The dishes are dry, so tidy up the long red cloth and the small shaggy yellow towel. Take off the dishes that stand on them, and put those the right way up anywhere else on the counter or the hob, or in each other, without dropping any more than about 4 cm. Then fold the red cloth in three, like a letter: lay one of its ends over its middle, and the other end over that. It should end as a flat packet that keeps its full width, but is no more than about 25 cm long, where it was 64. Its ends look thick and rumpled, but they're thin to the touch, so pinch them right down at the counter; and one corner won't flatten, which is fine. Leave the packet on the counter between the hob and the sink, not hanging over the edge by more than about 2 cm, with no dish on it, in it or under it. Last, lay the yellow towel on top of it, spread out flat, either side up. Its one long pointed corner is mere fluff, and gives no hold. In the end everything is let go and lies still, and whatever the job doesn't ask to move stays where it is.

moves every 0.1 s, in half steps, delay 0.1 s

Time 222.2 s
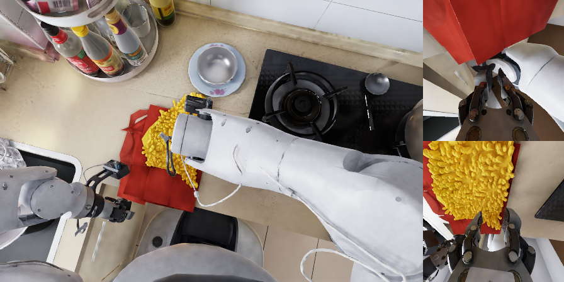C581 R489693277490599505598511484045e550580245 L446698231545586476583450475006e377577234

R504506501 L506506499504500497500
R504506501 L504506499504500499500
R504506499 L506508497504500499500
R502506502 L506508497504502497500
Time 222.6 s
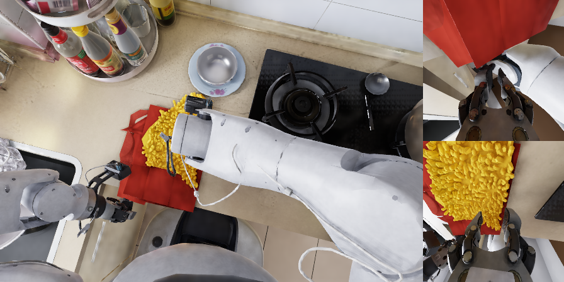C581 R490694277490599505598510484045e550581245 L447700231545587479582450473006e376578234

R502506502 L506506497504502497500
R502506502500500498500 L504506499
R502506502 L504508497504500499500
R504506499 L506508499
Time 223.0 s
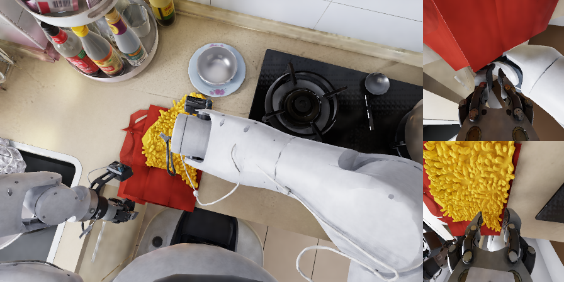C581 R489694277491599505598510484045e550581245 L447701231546587481581450470006e376580234

R504508499 L506506497504500497500
R504506501 L506506499
R504506501 L504506497502502498500
R504506501 L502508500504502497500
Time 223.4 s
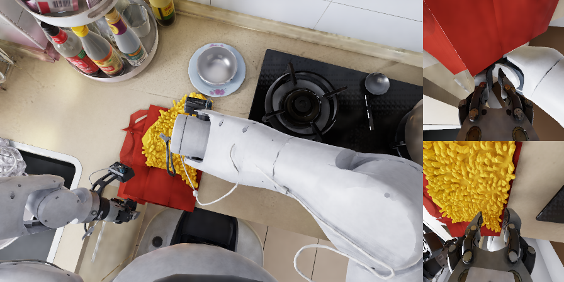C581 R489695277491599505598510484045e549582246 L448702231547587483581450469006e375582233

R502508502 L502508502506500499500
R502508502500500498500 L504508499504500499500
R502506502 L504506497504502497500
R504506501e505512505 L504508499
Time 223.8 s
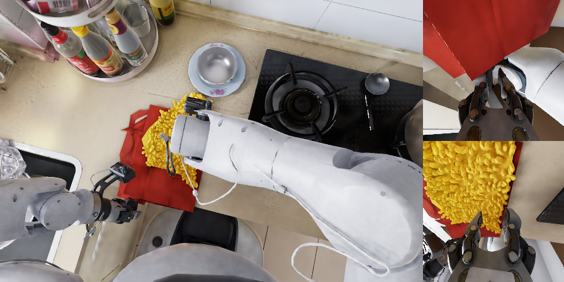C581 R489696277491600505598509484045e549583246 L449704232547587485580451466006e374584233

R504506501e507512505 L502508502504500497500
R500506500 L502508502
R500504502 L502508500504500499500
R502506502 L502504500
